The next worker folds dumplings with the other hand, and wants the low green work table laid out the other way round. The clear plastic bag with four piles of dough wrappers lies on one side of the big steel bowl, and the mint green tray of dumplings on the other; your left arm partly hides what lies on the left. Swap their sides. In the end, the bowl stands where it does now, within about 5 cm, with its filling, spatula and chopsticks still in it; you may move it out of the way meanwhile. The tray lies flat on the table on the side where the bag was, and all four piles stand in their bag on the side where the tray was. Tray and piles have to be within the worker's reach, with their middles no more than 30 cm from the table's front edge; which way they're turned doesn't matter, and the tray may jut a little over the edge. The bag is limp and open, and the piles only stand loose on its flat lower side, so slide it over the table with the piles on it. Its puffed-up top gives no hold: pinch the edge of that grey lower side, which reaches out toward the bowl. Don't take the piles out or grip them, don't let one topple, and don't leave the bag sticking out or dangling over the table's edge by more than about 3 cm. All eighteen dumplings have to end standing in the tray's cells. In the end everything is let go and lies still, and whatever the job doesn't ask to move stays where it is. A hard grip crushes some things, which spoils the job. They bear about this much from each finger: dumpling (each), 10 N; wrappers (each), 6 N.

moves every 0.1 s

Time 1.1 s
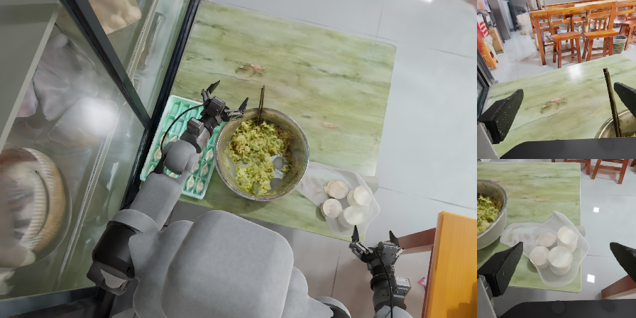C576 R604801277509558581599503487101e539760146 L506801385550528582585501447100e424791243

R498501501500499502500
R496501503500499504500
R491503506499498509493e525492493
R486505509499497513493e533490492
R479511508497497515487
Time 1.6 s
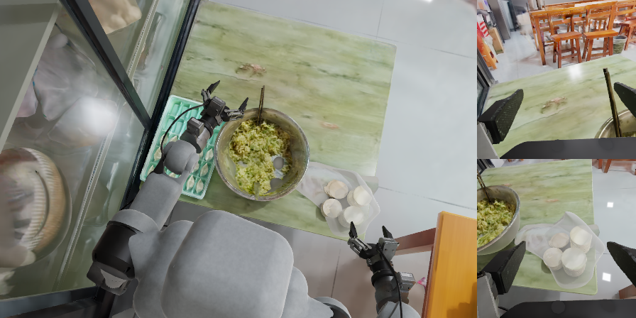C576 R599802279498559580598517490094e548758144 L506801385550528582585501447100e424791243

R476512510496499518491
R473509513496501519487e540485494
R472508514495503518491e558466486
R465516508491504519487
R461515509490505519491
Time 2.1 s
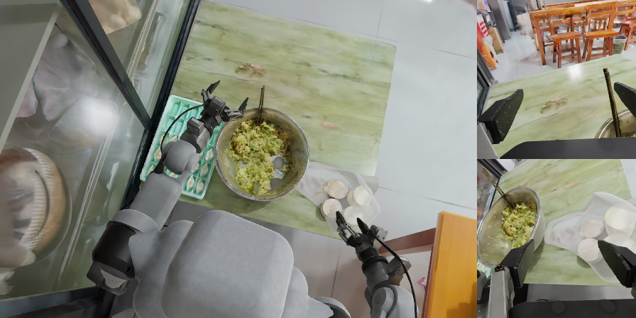C576 R585806286482563576586548480076e566752143 L506801385550528582585501447100e424791243

R459514509489507519487e542485505
R457513509488508519491e533496510
R454514509487510519487
R454512513487511518491
R451509514486513519487e513529525
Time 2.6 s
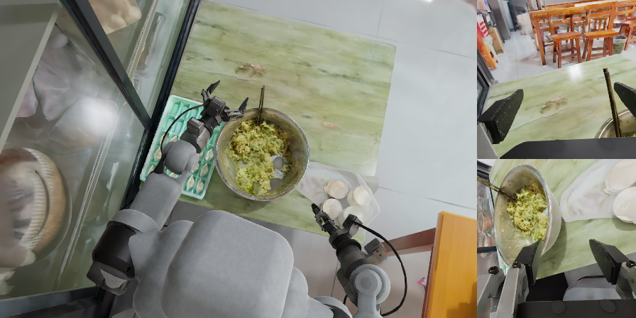C576 R565814291474572564558565451058e575757150 L506801385550528582585501447100e424791243

R452509515485514519491e523525530
R450511510483513518488
R451511511483514517492
R453508512485514516490
R456508512485514515493
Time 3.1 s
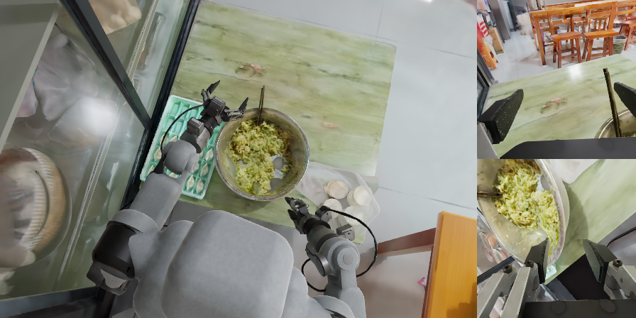C576 R543821295466580549521557421043e576774166 L506801385550528582585501447100e424791243

R468506509489510511494
R478503507493506508500e498514520
R491503502496503504500e506503509
R498502501
hold
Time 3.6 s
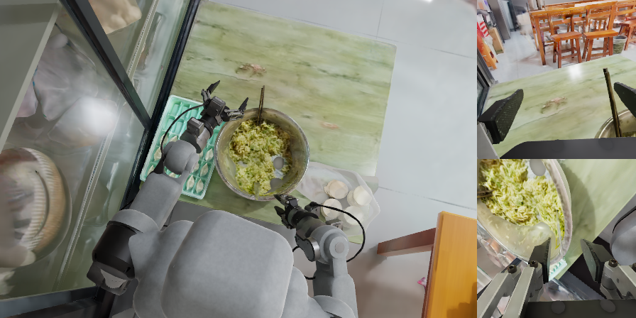C576 R536822298462581545509551415039e573781174 L506801385550528582585501447100e424791243

hold
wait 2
R498503500
R497505502
R495511505
R493516508501501500500e503501503
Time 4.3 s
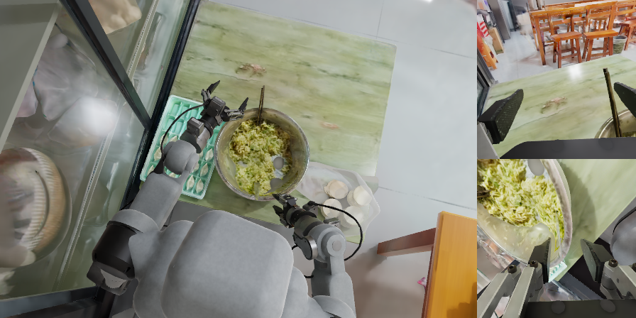C576 R534825299462581545508551415039e572782175 L506801385550528582585501447100e424791243

R490522509e501502505
R489526509499501499500
R489524509
R489521508500501501500
R493514505
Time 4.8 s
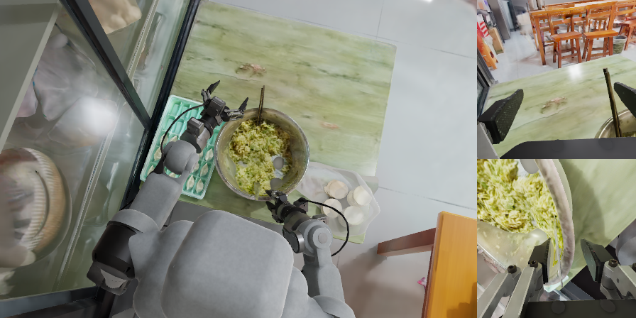C576 R530836303464581546507551414039e570784178 L506801385550528582585501447100e424791243

R495509502
R498503502500500500461
R499502502500500500461
R499500502501500500473
R499502499500500499490
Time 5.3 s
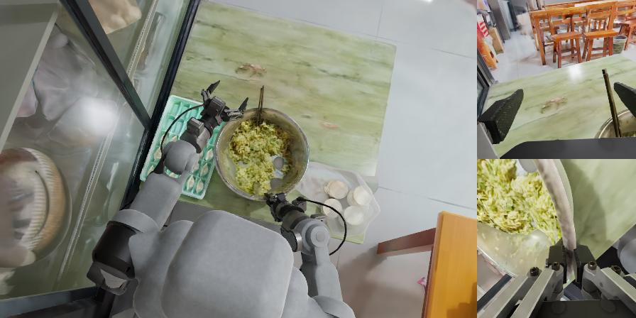C576 R529837304464581546506552415011e569785178 L506801385550528582585501447100e424791243

R499502499500500500490
R498501498499500500490
R499501498
R499501499
hold
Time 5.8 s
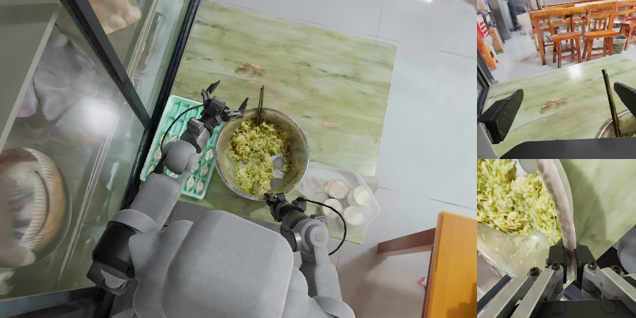C576 R529837304464581546506551415011e569785178 L506801385550528582585501447100e424791243

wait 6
R499498500
R499495501
R499492502
R499490503
R500491506
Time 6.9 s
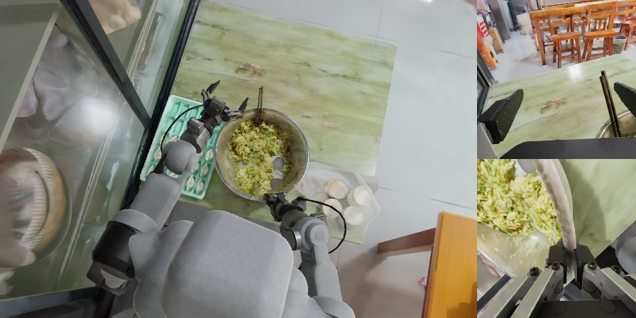C576 R529836304464582544507550414011e569786180 L506801385550528582585501447100e424791243

R501493510
R503494518
R506495525
R509495535
R512496541
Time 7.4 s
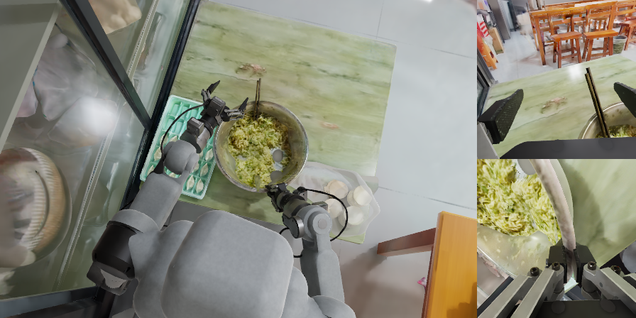C576 R530836313463582544507550413010e569789190 L506801385550528582585501447100e424791243

R515495550
R516496553e513508550
R516495556e516504552
R516496555
R514496556
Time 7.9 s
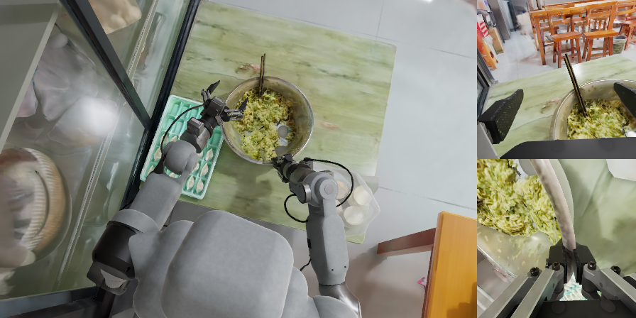C576 R536836336463582544507550414010e574793213 L506801385550528582585501447100e424791243

R513496555
R512495555e515492550
R511495555e518488549
R512495556
R511496556
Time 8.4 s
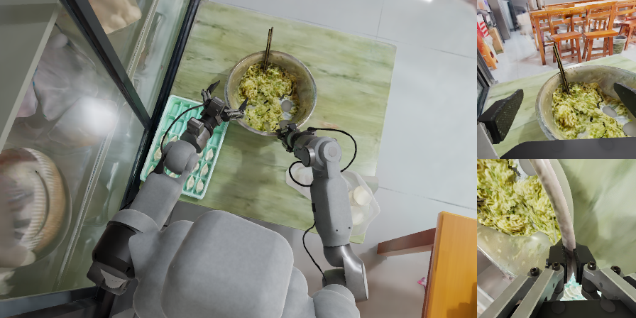C576 R539836361464582544507550414010e577789237 L506801385550528582585501447100e424791243

R508495555
R508495555e507479548
R507495555e508476548
R509496555
R507496555
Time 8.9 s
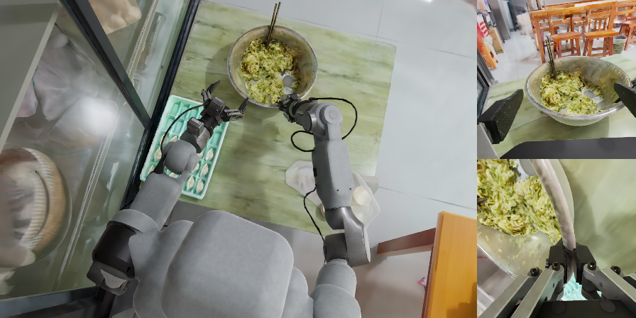C576 R541836386463582545507550414010e577779260 L506801385550528582585501447100e424791243

R505495554
R505495550e495466545
R505496545e496464542
R506497536
R505496530
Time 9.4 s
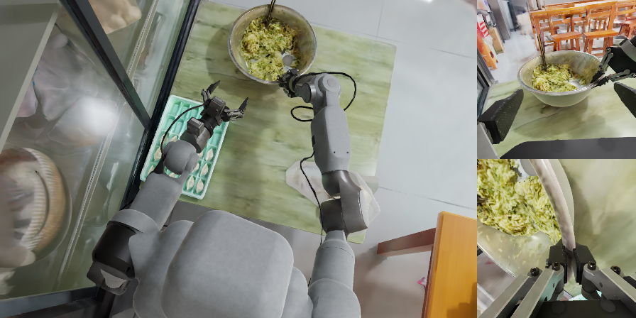C576 R542835406463582545507550414010e573765279 L506801385550528582585501447100e424791243

R504496521
R504495515
R504498508
R503500504
R502502502
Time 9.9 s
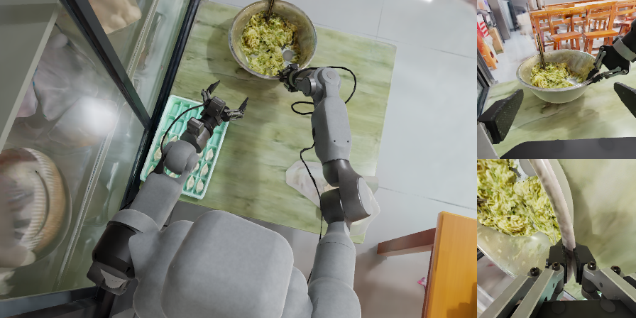C576 R542836410464582545507550414010e572759285 L506801385550528582585501447100e424791243

R502502502
R502501502e506497500
R501499502e506497500
R503497503
R502497503
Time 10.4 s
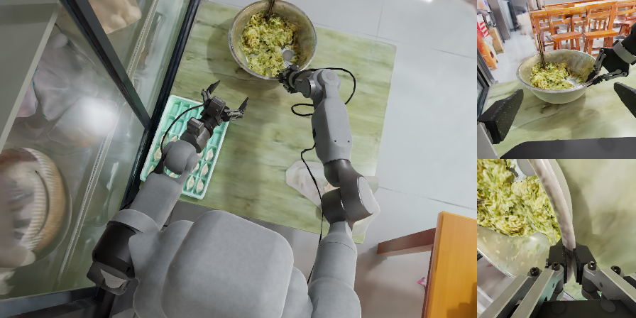C576 R542837410464582545507551414010e573759285 L506801385550528582585501447100e424791243

R502497503
R502497503
R502497502
R501497502
R501497502
R501498501
R501498501
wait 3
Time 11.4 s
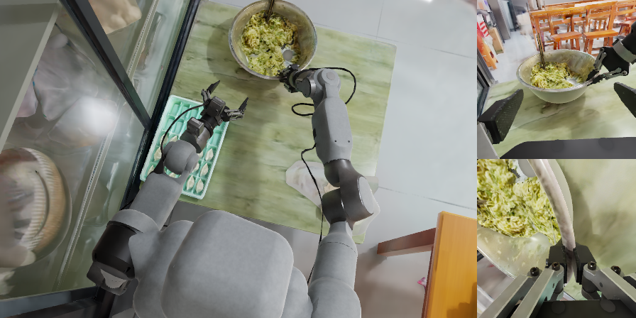C576 R542837410464581545507551414010e573759285 L506801385550528582585501447100e424791243

R500499500501500500531
R500499500500500500531
R498501499500499500525
R497502498500499500508
R498502498
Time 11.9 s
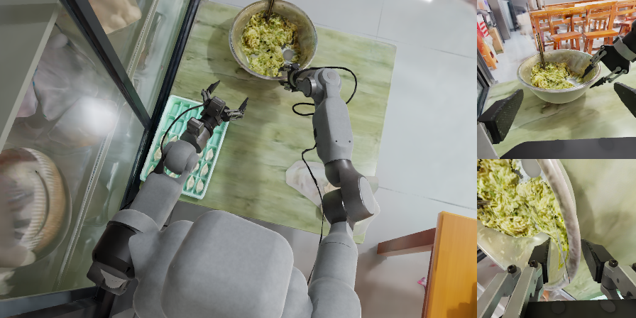C576 R543836411464581546507552415039e574759284 L506801385550528582585501447100e424791243

R499502498
hold
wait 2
R502494497
R504489494
R508476490
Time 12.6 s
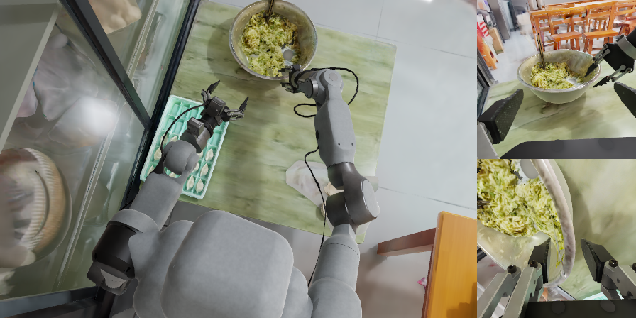C576 R544834408465582545507551414039e577760282 L506801385550528582585501447100e424791243

R510467485
R504470480503497498500
R495479476504494496500
R481495466506489493500
R475503460508486490500e522515468
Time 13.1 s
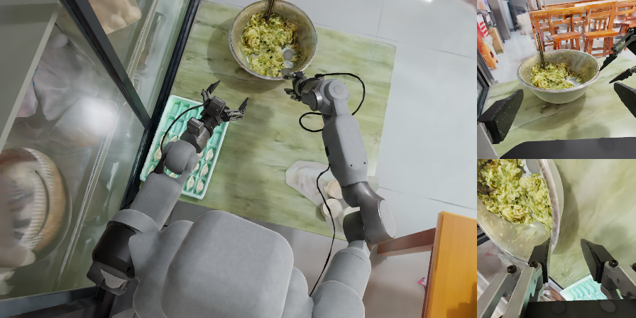C576 R545825396467582547519555419039e589766270 L506801385550528582585501447100e424791243

R466511453508484488500e520515466
R462512451509482487500
R456513452510481487495
R456515454509482486495
R452516456509482487495
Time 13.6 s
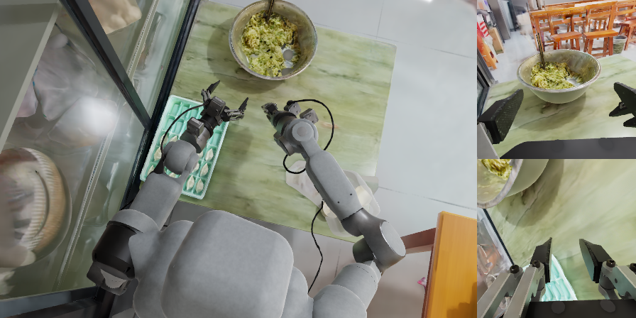C576 R527832374473581552555557439035e595772256 L506801385550528582585501447100e424791243

R450517459509482487500e493515482
R450521461509482487500e488517486
R445521462508482488500
R451519469507485489500
R456517475506487490500
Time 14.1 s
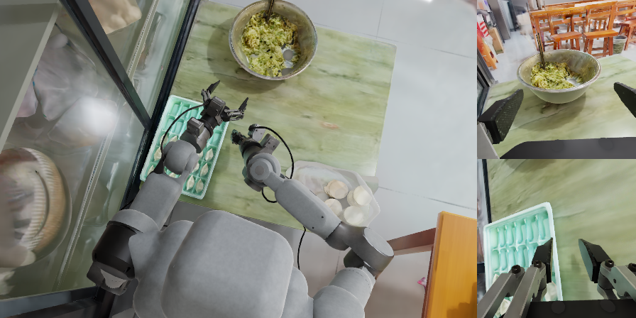C576 R504842358476579557581548467034e590777252 L506801385550528582585501447100e424791243

R470513484504491494500
R480509489502494496500
R494504497501498498500
R497501499e496503498
hold
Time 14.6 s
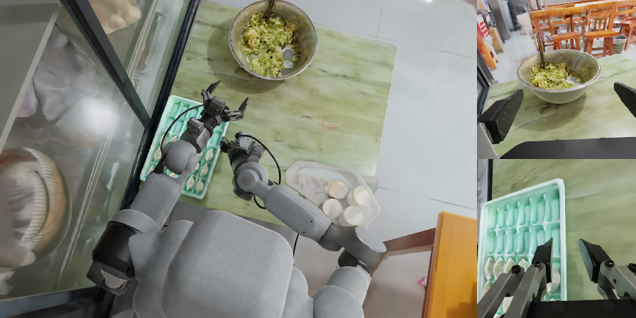C576 R497845354476578558585545474034e587779253 L506801385550528582585501447100e424791243

hold
hold
hold
R499502503
R497505504
R494513507
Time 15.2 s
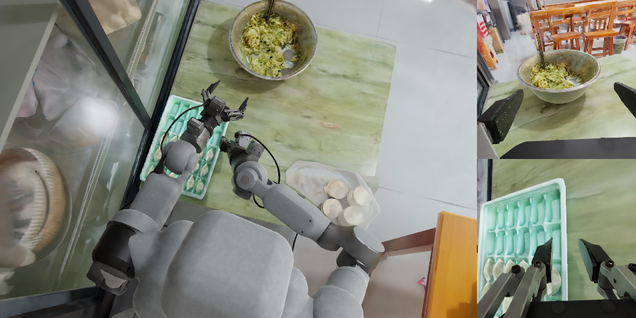C576 R496846355476578558585545474034e586780253 L506801385550528582585501447100e424791243

R492519509
R492523509500501499500
R493523509
R494518506
R498512503
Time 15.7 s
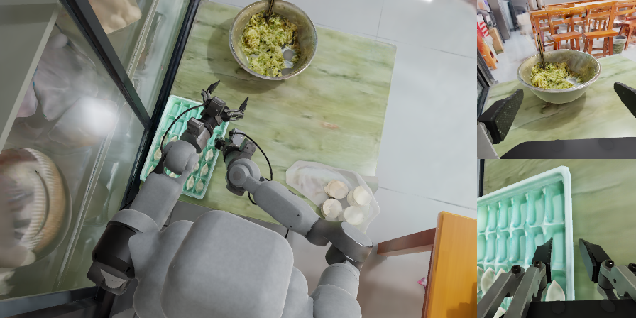C576 R492854359477578558586545474034e579781256 L506801385550528582585501447100e424791243

R500506502500501500466
R499503501500501500466
R499501500500500500477
R501502499500500500493
R501501499500500500493
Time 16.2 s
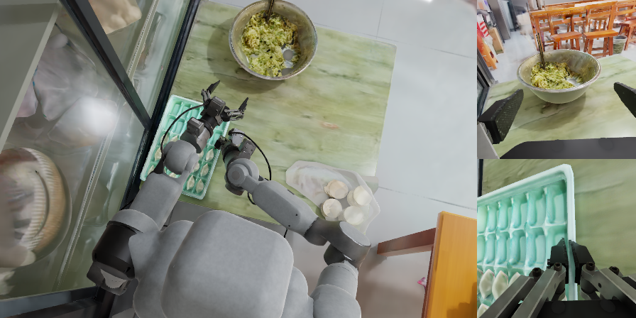C576 R492855360477578558585545474008e578782256 L506801385550528582585501447100e424791243

R501501499500500500493
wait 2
R501500499
R501499499
R504499498500502500493
R507498497500504500493
R514498495500507500493
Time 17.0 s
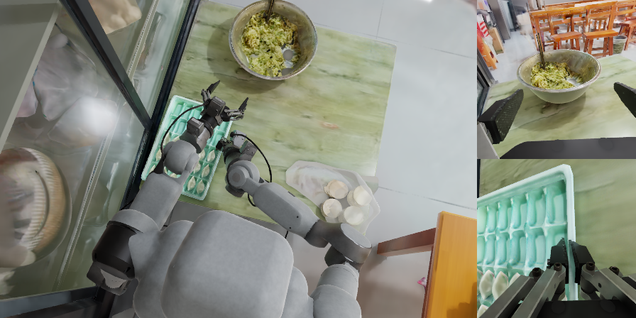C576 R494855359479578559584545470008e579782254 L506801385550528582585501447100e424791243

R519498494500509500493
R524498492500511500493
R528498491500513501493
R530498490500514501493
R531498490500515500493
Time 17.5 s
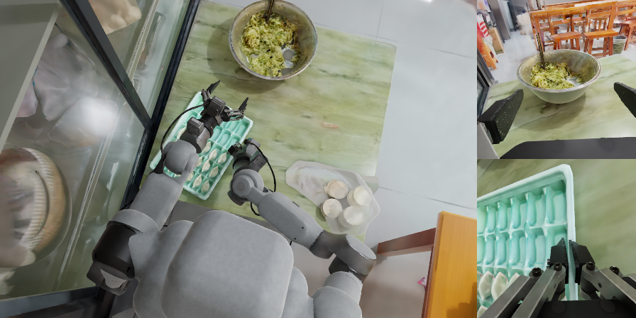C576 R509855354493578562576545452008e582784247 L506801385550528582585501447100e424791243

R531498491500515500493
R531498492501514501493
R533498494501514501493
R534498495500514501493e499506483
R535498496500514500493e498506484
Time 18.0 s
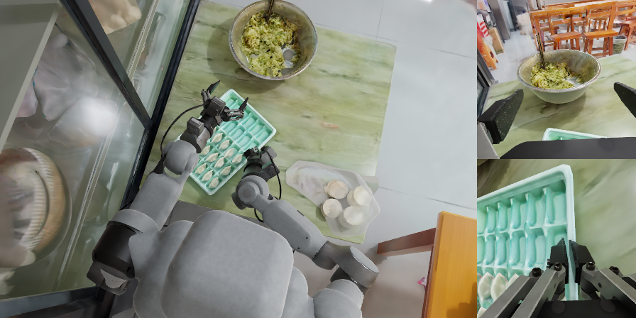C576 R525855350509578562562545435008e583786239 L506801385550528582585501447100e424791243

R536498497500515501493
R536498499501514501493
R539498501501514500493
R540498502500513500493
R541498503500513500493
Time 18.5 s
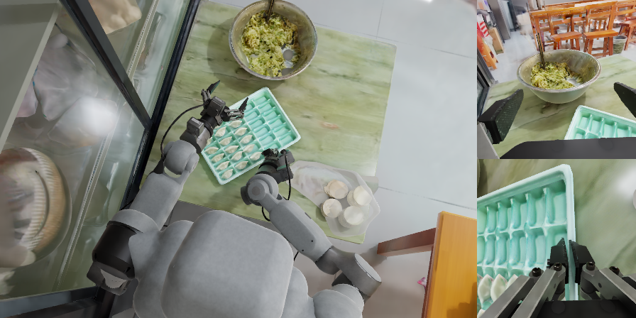C576 R544855349523578558544545422008e584787235 L506801385550528582585501447100e424791243

R543498505501513500493e497504490
R543498507501512500493e494505490
R544499508500511501493
R545498509500510501493
R548497510501510500493
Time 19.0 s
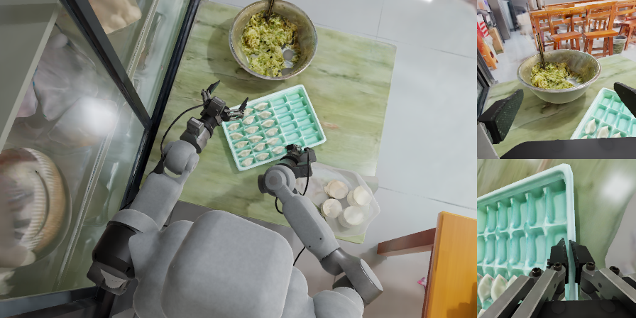C576 R566855351533578553528545415008e585787232 L506801385550528582585501447100e424791243

R549497511501509500493e499501498
R549497512501508500493e499501499
R549498511501508500493
R548497512500506500493
R550497512500506500493
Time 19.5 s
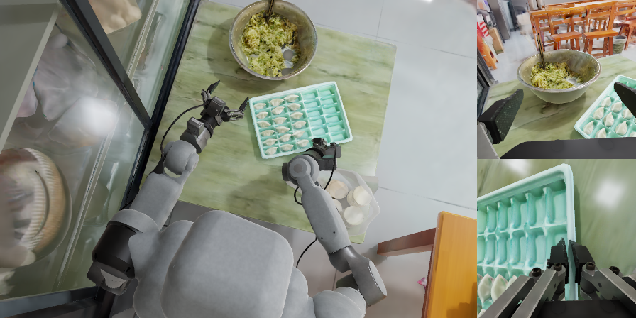C576 R589855355539578548518545413008e587786233 L506801385550528582585501447100e424791243

R551497512501506500493
R550497512501505500493e503497505
R550497514500505499493e500498509
R550497515501507500493
R546497519501508500493
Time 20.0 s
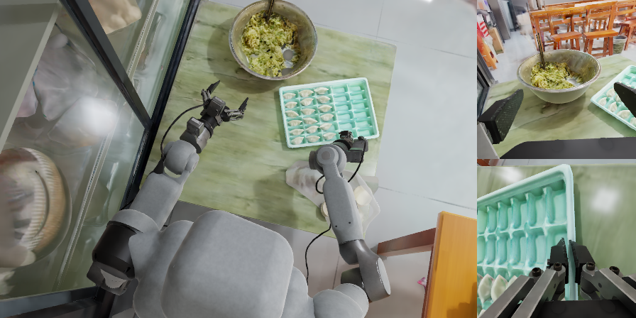C576 R613855361544578545510545411008e588784238 L506801385550528582585501447100e424791243

R545497520500509500493
R536497524500512500493
R531496527501514500493
R520496529501514500493
R516497528501515500493
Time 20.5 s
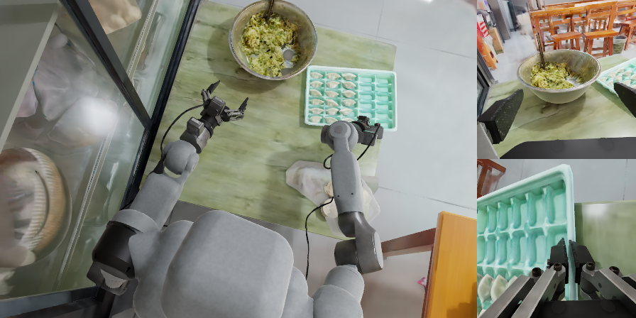C576 R627855372552578534490545411008e583779256 L506801385550528582585501447100e424791243

R508497526501514500493
R504496522500512500493
R503497516500508500493
R503497512500506500493
R502500506500504500493
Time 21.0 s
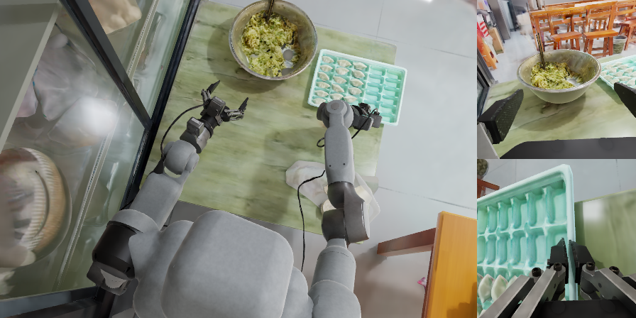C576 R629855379557578525477545414008e575771273 L506801385550528582585501447100e424791243

R500500504
R500499502e503498501
R500499502e504499499
R500498502
R500499501
